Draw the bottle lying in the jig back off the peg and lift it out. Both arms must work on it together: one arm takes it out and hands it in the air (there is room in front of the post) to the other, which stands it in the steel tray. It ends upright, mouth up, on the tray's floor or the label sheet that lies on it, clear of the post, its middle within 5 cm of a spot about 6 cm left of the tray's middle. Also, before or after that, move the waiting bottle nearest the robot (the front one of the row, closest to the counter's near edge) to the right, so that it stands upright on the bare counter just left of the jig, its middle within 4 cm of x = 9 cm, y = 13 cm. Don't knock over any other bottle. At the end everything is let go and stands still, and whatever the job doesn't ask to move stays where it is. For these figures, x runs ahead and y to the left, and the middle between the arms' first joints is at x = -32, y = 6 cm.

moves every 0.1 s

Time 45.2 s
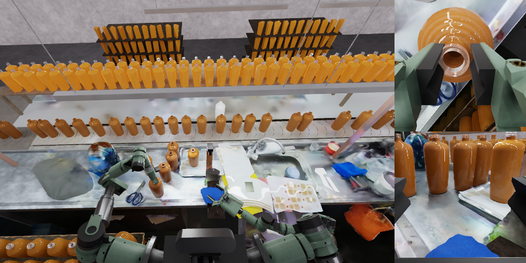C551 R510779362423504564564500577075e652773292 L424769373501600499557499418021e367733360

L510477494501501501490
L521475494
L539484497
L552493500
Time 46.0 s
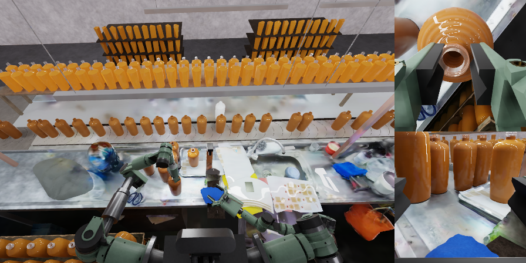C551 R510779362423504564564500577075e652773292 L459761373499600500556500417021e398723368

L555500507
L551502507
L536510505
L522517503
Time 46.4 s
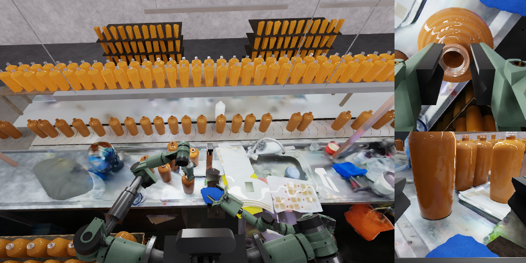C551 R510779362423504564564500577075e652773292 L477764375500600500556500417021e412720368

L509517501
L502515500
L500509500
L500502500
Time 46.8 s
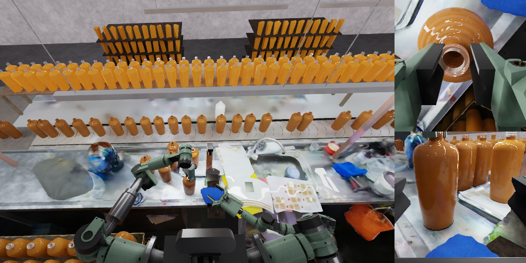C551 R510779362423504564564500577075e652773292 L478769376499600500557500418021e413723367

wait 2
L500501500
L501502500
L500502500
L500503500
L500503500
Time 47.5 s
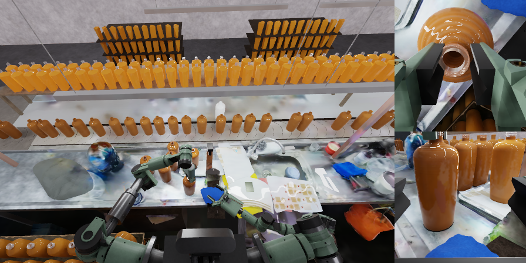C551 R510779362423504564564500577075e652773292 L478770376499600500556500417021e413723367

L500502500
L500502501
L500503500
L500503500e496497502
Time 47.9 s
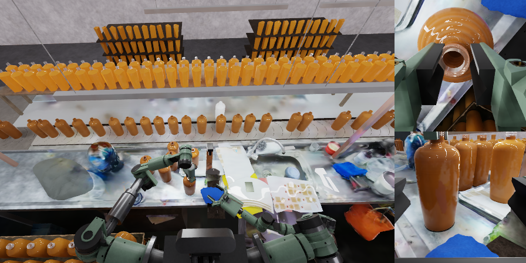C551 R510779362423504564564500577075e652773292 L478770376500600501556500417021e413723367

L500500500
L500500500
hold
L500500500
L500499500
hold
L499499499500500500540
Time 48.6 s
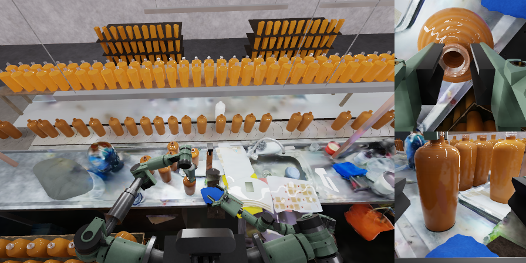C551 R510779362423504564564500577075e652773292 L479770376500600501556501417022e412722367

L499498500500500500540
L500499500500500500536
L500500500500500500517
hold
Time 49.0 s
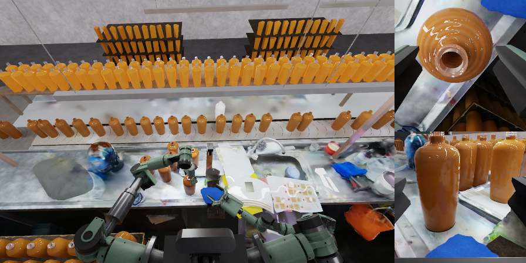C551 R510779362423504564564500577075e652773292 L479770376500600501556500417059e412722367

hold
hold
L500491500
L500482500
L499470500
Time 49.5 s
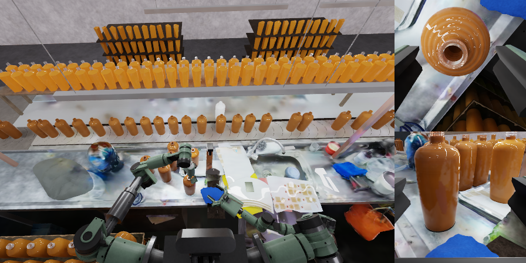C551 R510779362423504564564500577075e652773292 L478765376500600501556500417059e412719368

L498463500
L487462498
L476463496
L471472497
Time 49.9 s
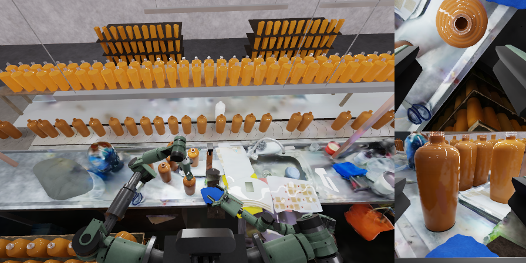C551 R510779362423504564564500577075e652773292 L472750374500600501556500417059e411711370

L472481497
L479488497
L486492498
L493496499
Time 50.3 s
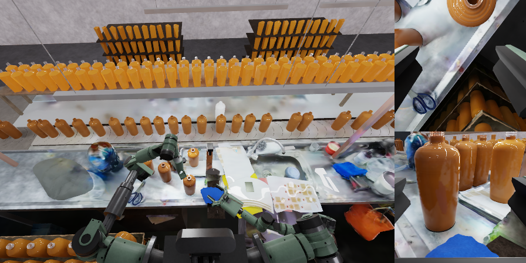C551 R510779362423504564564500577075e652773292 L464745373500600500556500417059e406710372

L498499500
hold
hold
hold
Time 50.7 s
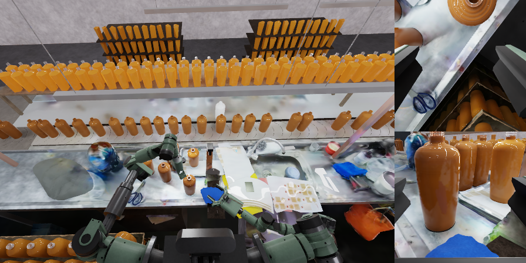C551 R510779362423504564564500577075e652773292 L463745373500600500556500417059e405710372

hold
hold
hold
hold
